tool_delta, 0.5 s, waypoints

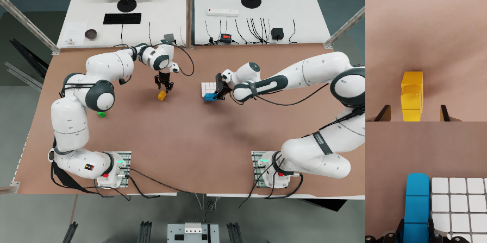R 214 977 513, -42 91 0, 1 0 100, 31. L -162 969 561, -17 94 -30, 86 0 -50, 65. Camera 1054, -2 95 31, 100 2 0

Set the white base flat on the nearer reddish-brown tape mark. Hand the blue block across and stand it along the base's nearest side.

R493502519500500500469 L515491533500500499499
